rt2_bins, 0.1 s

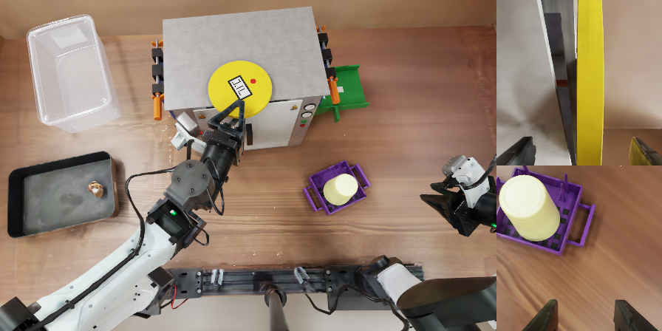R 178 -346 200, 46 38 -80, 65 -76 1, 30. L 327 47 280, 92 -40 -1, 1 0 100, 52. Camera 64 30 783, 30 0 -96, -2 -100 -1

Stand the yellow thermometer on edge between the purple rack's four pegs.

0 128 128 128 128 128 128 173 128 129 129 128 128 129 114
